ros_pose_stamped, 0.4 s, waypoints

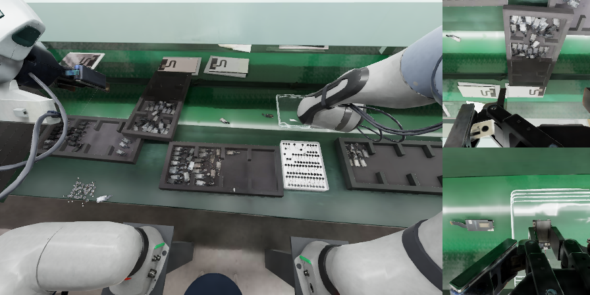R 591 -339 25, 33 0 -94, -1 100 0, 21. L 350 366 400, 51 -1 -86, 0 100 -2, 88. Camera 43 10 704, 47 7 -88, 8 -100 -3
right_pose: {position: {x: 0.5913, y: -0.3387, z: 0.0249}, orientation: {x: -0.004, y: 0.986, z: 0.001, w: 0.168}}
right_gripper: {position: 0.0212}
left_pose: {position: {x: 0.3499, y: 0.3656, z: 0.4005}, orientation: {x: -0.004, y: 0.964, z: -0.008, w: 0.265}}
left_gripper: {position: 0.0879}

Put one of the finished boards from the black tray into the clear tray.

right_pose: {position: {x: 0.5952, y: -0.3364, z: 0.0149}, orientation: {x: -0.001, y: 0.986, z: -0.001, w: 0.164}}
right_gripper: {position: 0.0000}
